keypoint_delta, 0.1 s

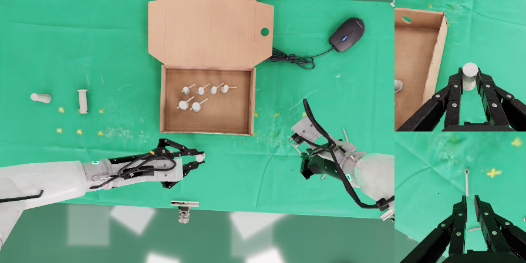R 268 813 -89, -2 100 0, 77 2 63, 12. L -7 807 -98, 76 64 6, 8 0 -100, 19. Camera 871, -1 100 -4, 100 1 0

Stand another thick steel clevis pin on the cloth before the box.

R491512498511500504503498499 L508509501494504514497504477
